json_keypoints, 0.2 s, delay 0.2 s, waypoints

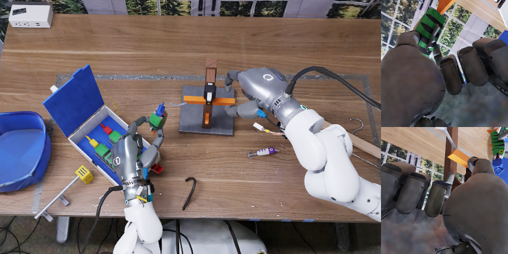R 500 -46 341, 16 30 -94, -99 8 -14, 32, tips -73 -141 227, -72 -183 228, -35 -148 128, -15 -150 123, 1 -156 118. L 509 143 172, 78 -54 -33, 61 77 19, 27, tips -57 152 220, -57 188 220, -27 155 120, -5 155 118, 13 161 109. Camera 53 51 1195, 40 -1 -92, -1 -100 0
{"right": {"points": [481.0, -82.3, 453.8, 525.4, -48.3, 344.5, 474.1, -44.1, 337.3], "thumb": [-72.7, -140.7, 226.5], "index": [-71.9, -183.1, 228.4], "middle": [-34.7, -147.9, 128.2], "ring": [-14.9, -150.1, 122.9], "little": [1.1, -156.3, 117.6]}, "left": {"points": [415.7, 207.0, 211.3, 523.3, 160.7, 176.2, 494.6, 124.4, 167.5], "thumb": [-56.9, 152.0, 219.9], "index": [-56.6, 188.1, 220.4], "middle": [-27.1, 154.9, 119.8], "ring": [-5.2, 155.0, 117.9], "little": [13.0, 161.3, 109.2]}}

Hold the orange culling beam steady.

{"right": {"points": [480.7, -82.6, 454.1, 525.3, -49.0, 344.9, 475.0, -44.6, 337.6], "index": [-71.9, -183.2, 228.4]}, "left": {"points": [422.9, 198.7, 208.7, 523.0, 141.6, 173.7, 510.9, 125.9, 170.5], "thumb": [-56.7, 151.9, 219.9], "index": [-56.5, 187.9, 220.4]}}
